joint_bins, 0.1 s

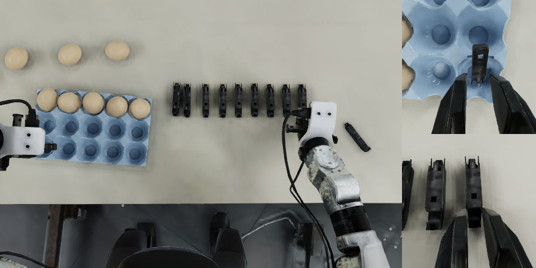R joints -25 -61 26 5 73 26 -13, 345 -272 11, 77 -1 -64, -2 -100 -2, 13. L joints -71 84 -86 37 -37 -30 -67, 265 269 49, 6 -44 -90, -100 3 -8, 21. Camera 152 -2 864, 17 -6 -98, 0 -100 6

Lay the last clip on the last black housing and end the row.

128 128 128 128 128 128 128 0 130 127 128 129 128 127 130 65
